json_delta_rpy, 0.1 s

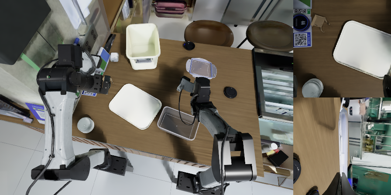R 479 -159 152, 90 -7 -43, 43 -6 90, 1. L 273 277 320, 49 1 -87, 1 -100 -1, 97. Camera -11 -10 873, 42 13 -90, 22 -98 -4

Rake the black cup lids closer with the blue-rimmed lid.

{"right": {"position": {"x": 7.1, "y": 3.3, "z": -1.2}, "rotation": {"roll": -0.2, "pitch": -0.4, "yaw": 0.2}, "grip": 0.00}}
